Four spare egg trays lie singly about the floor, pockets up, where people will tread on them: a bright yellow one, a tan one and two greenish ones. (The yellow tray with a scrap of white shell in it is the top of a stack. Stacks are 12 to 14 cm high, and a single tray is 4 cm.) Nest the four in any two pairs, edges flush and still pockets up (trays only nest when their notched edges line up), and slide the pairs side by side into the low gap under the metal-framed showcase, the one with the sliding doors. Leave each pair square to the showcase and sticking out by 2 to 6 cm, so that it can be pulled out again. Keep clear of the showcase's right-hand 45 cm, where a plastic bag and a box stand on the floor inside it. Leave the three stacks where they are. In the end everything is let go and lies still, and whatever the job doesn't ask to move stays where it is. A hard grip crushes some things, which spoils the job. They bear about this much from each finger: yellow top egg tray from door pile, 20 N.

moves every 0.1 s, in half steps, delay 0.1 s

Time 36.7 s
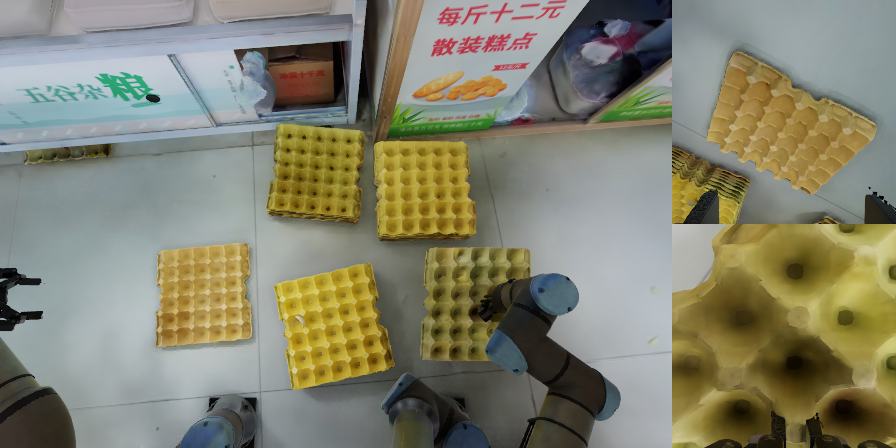C576 R592747262500600500425500434013 L328722260565575507456530585087

R353464515502494499490
R343486512
R342492510500494500490
R341498509
R341498509500494500490
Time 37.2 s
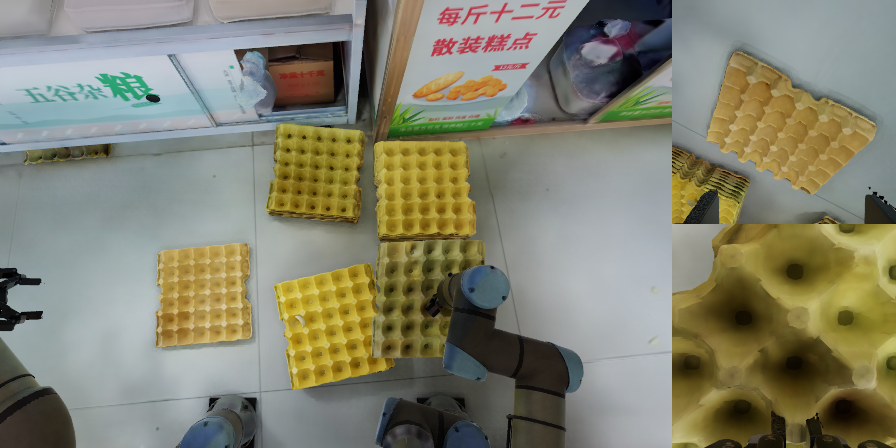C576 R561742264500600500428500431013 L328722260565575507456530585087

R340500507
R340502507500494500490
R340502507500494500490
R341500509500494500490
R340500507500494500490
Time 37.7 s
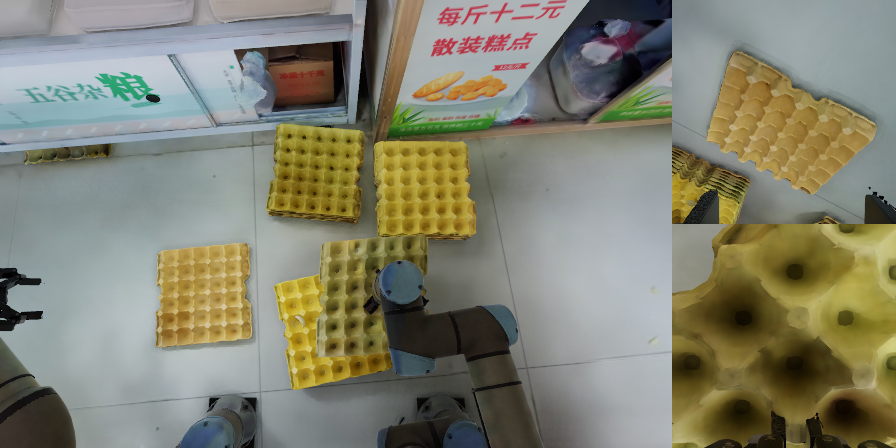C576 R521742266500600500431500427013 L328722260565575507456530585087

R341502506
R340502504500494500490
R341502506
R340500507500494500490
R340502507
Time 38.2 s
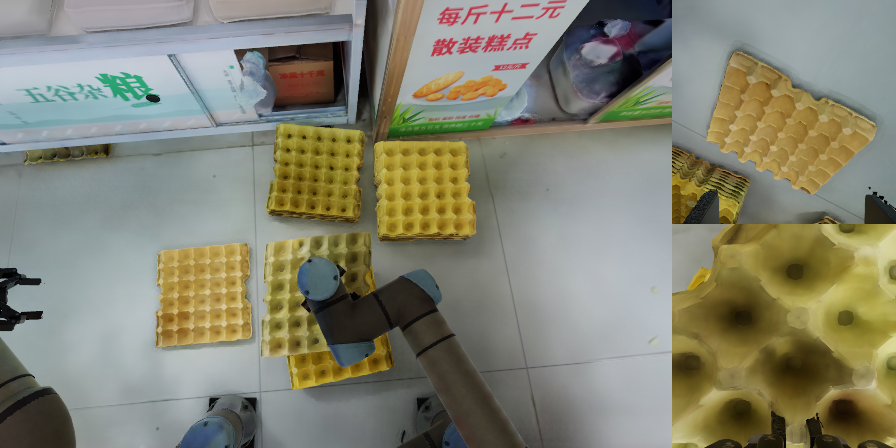C576 R488742268500600500434500425013 L328722260565575507456530585087

R340502504500496500490
R340502504500496500490
R340502504
R340502504
R341504501
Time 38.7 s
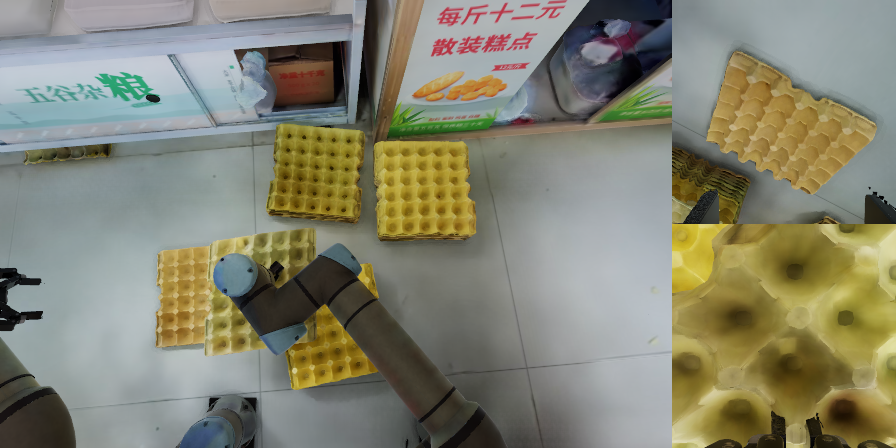C576 R451742269500600500436500423013 L328722260565575507456530585087

R341504501499498498490
R346514502
R354522502
R372544501
R388558499
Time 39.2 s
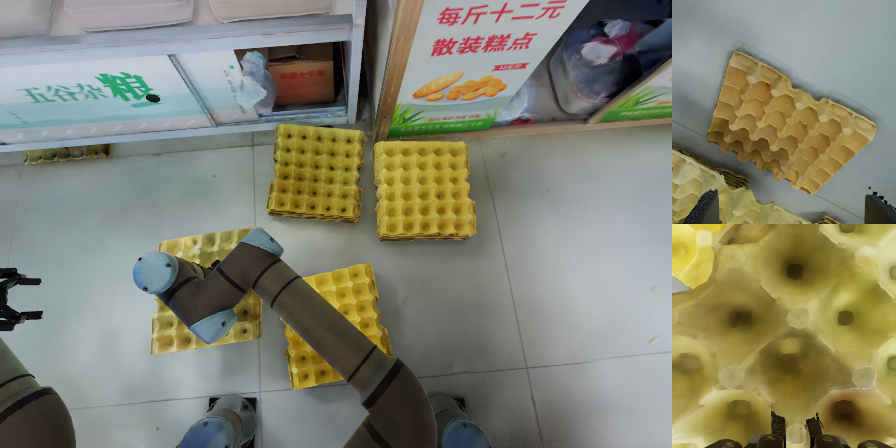C576 R417745270500600500437500423013 L328722260565575507456530585087

R417578498
R437586498
R463592500
R476590500
R490580497
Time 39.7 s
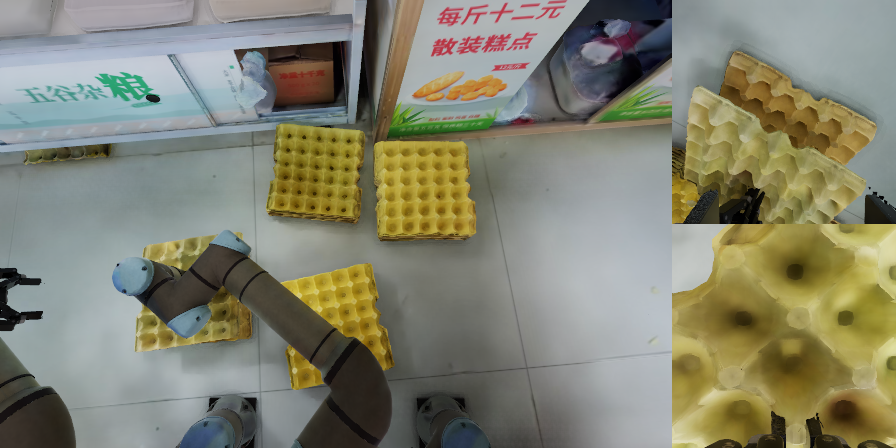C576 R400764270500600500437500423013 L328722260565575507456530585087

R496570498
R499548498
R499534498
R500516497
R502510499
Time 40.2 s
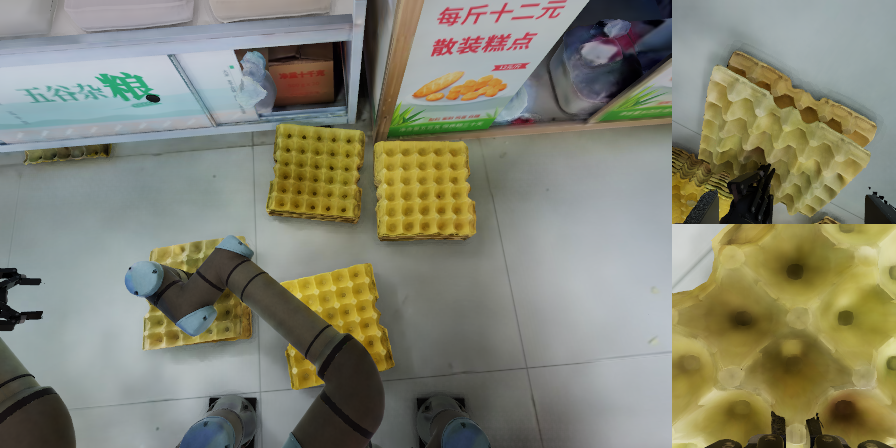C576 R399775270500600500437500423013 L328722260565575507456530585087

R502504499
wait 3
R502506499
R500510500
R500518500
R500524500
R502526499
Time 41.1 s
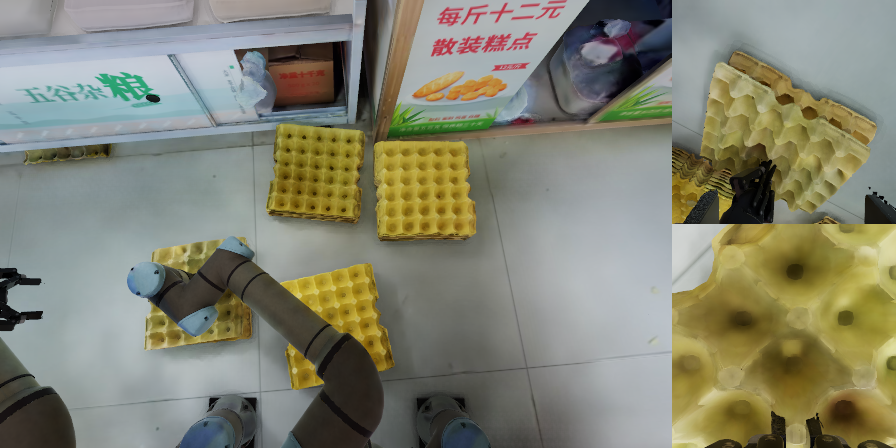C576 R399777270500600500437500423013 L328722260565575507456530585087

R502528499
R500522500500500500529
R500516500500500500529
R500506500500500500529
R502504499500500500518
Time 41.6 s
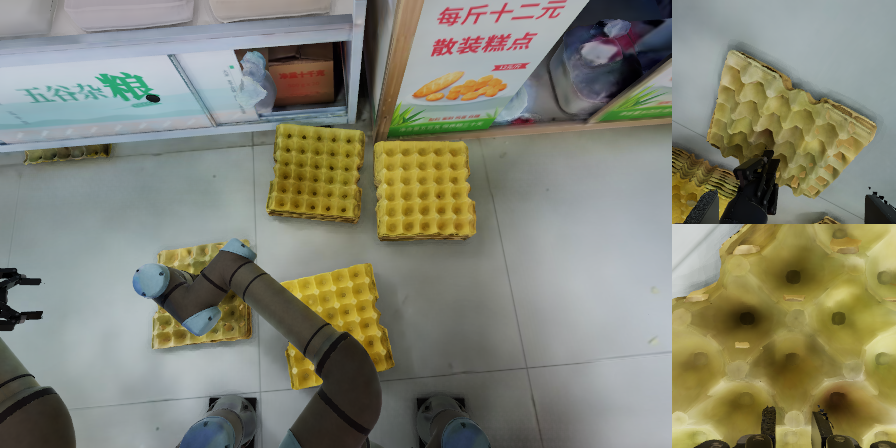C576 R400781270500600500437500423030 L328722260565575507456530585087

R500502500500500500505
hold
hold
hold
R502484499
R503470500
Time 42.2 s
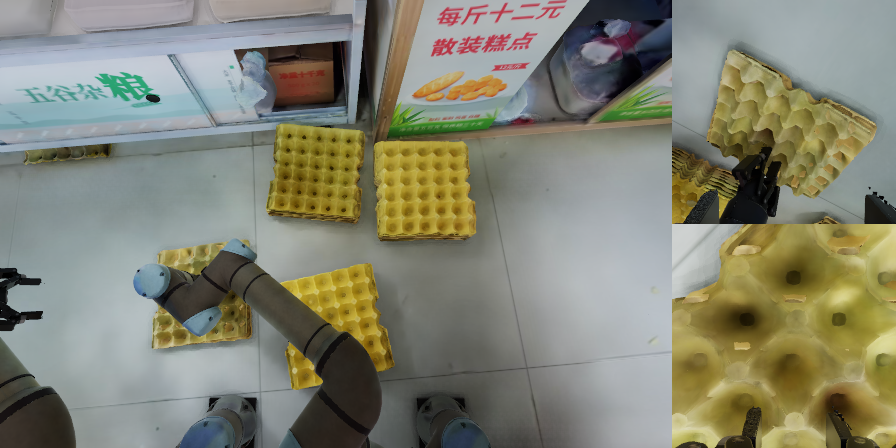C576 R400782269500600500437500423042 L328722260565575507456530585087

R517434500
R527406503501502502500
R558386502501506502500
R580386502500510500500
R614400501500512500507
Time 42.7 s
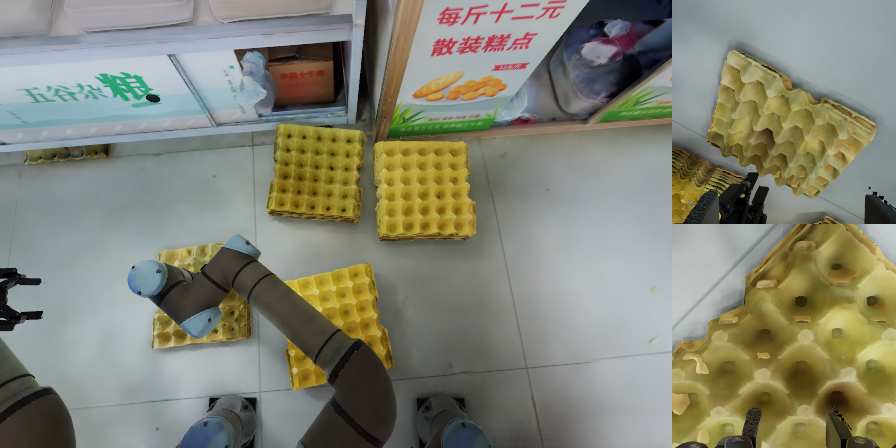C576 R407765269500600500435500424042 L328722260565575507456530585087

R627416502500514500507
R647442502500514500510
R650452503500514500500
R656466504500514500508 L510510500498498504500
R656470504501514502500 L520518503499496508500
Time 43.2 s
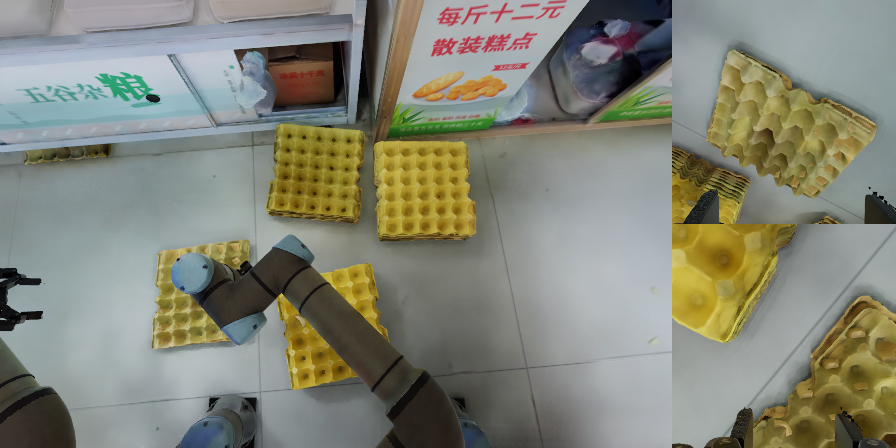C576 R437750270501600499427500431052 L328722260565576507456530585087

R658478504501514502508 L548536505496492515493
R658482504501512502500 L565548508495488521493
R658486504500514500507 L593570509494484529486
R658486504500514500500 L601580511493482535492
R658488504500514500507 L613586510491482536485
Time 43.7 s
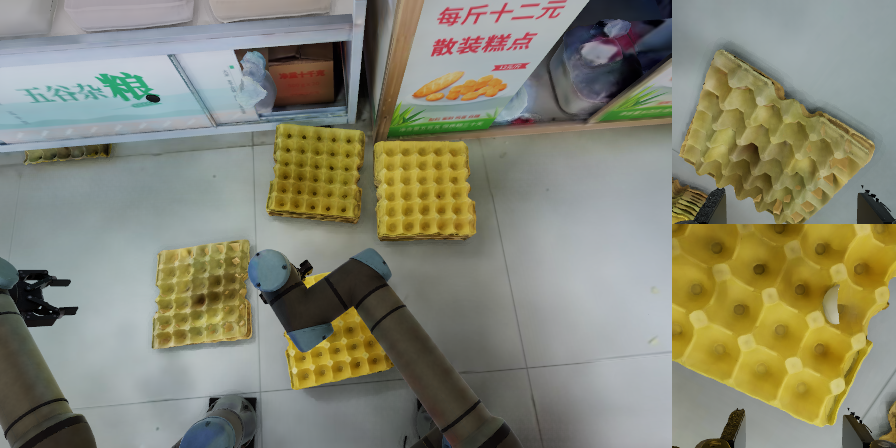C576 R473746271500600500420500440062 L342734262552585509445526579076

R658488504500512500500 L611586511490482537492
R658492504500514500508 L613586513490484537484
R660492503500514500500 L611586514490484537492
R660494503500514500508 L610586512489486535485
R659492501500514500500 L610586509490486537493
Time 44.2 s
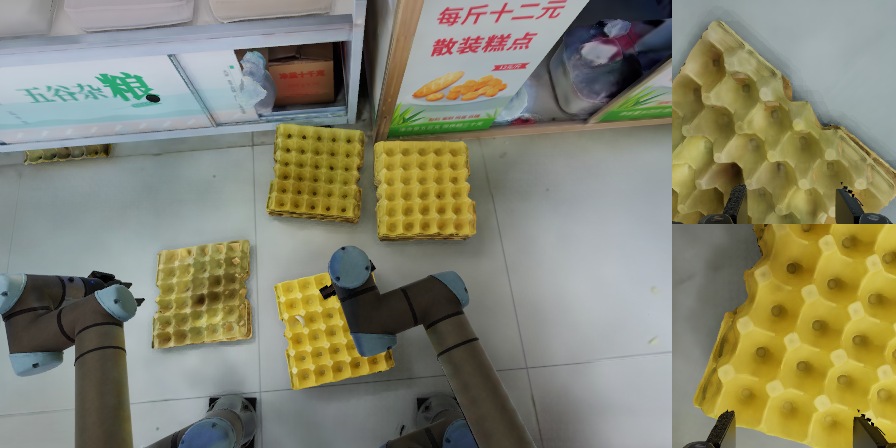C576 R510744272500600499414500449072 L367754265524597506429513569056

R657494503502514499507 L597578509491490531488
R657494503502514499500 L586568510493492527494
R660494503500514500507 L559546507494494519493
R660494503500514500500 L542530504496496515500
R643496503501512502506 L516512501497498507500
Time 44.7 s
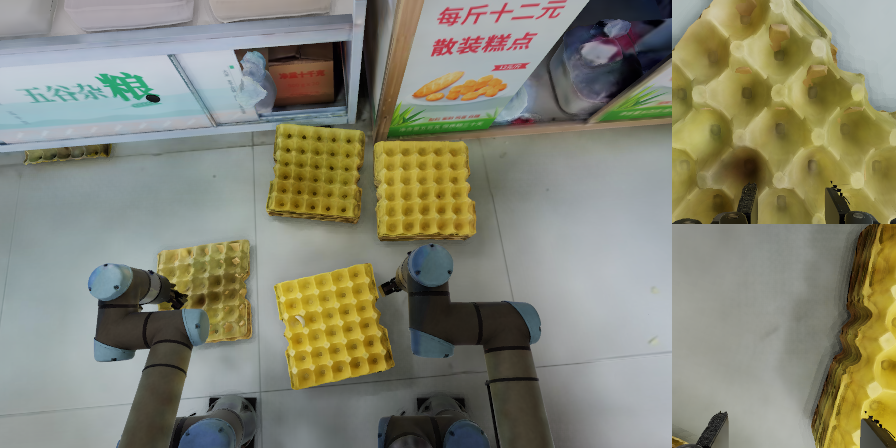C576 R550742273500600500408500460083 L387770267501600500422501563043

R624496502501510502500 L507504503
R586498500500508500500 L500500500
R559498500
R524500500
R512498499
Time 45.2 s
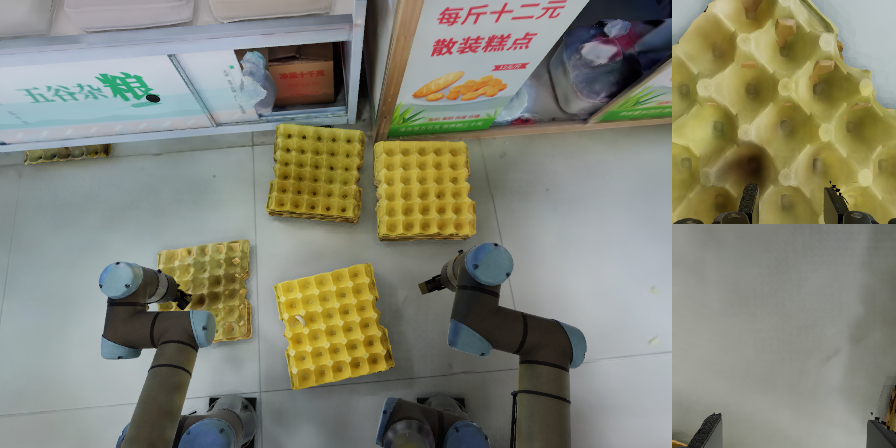C576 R568742274500600500406500465086 L388770267500600499422500563043

R500500500
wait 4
L500508500
L501518502
L501538502
L504550502500498500500
L503560500
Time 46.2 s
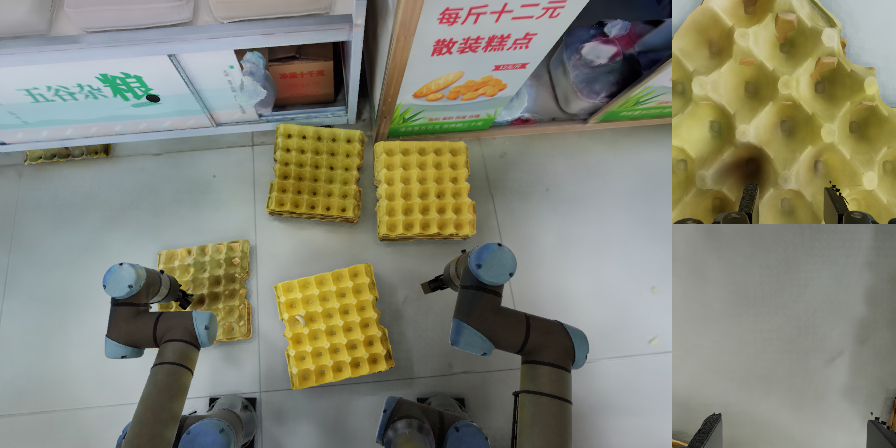C576 R569742274500600500406500465086 L389774267500600500422500563043

L504560502
L501550502
L500540500
L500524500500500500460
L499518498500500500460
